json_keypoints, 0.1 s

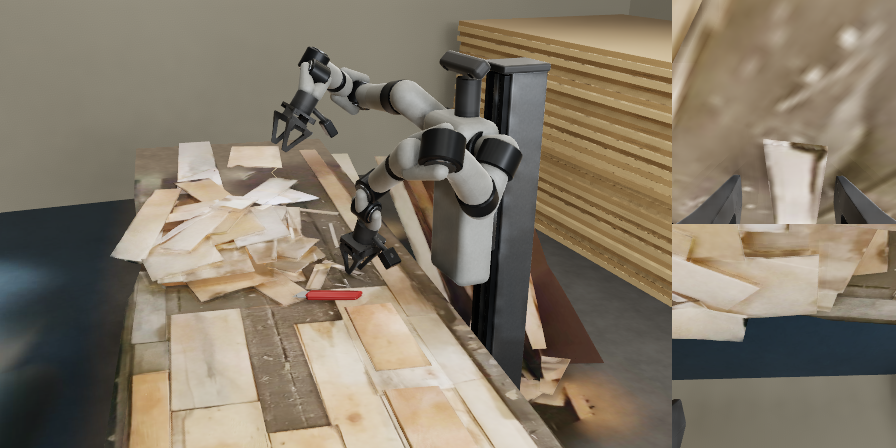R 403 -156 310, 55 2 -84, 1 100 3, 89. L 260 -28 14, 14 -30 -94, 90 44 0, 38. Camera 919 1637 781, -32 -88 -34, -94 34 0
{"right": {"points": [337.6, -157.9, 410.7, 402.6, -210.0, 308.6, 403.5, -101.0, 311.7]}, "left": {"points": [242.9, 8.0, 127.2, 285.9, -15.2, 13.9, 234.1, -40.5, 14.1]}}

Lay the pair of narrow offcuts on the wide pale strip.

{"left": {"points": [242.4, 8.2, 127.2, 285.2, -15.3, 14.0, 234.0, -40.3, 14.1]}}
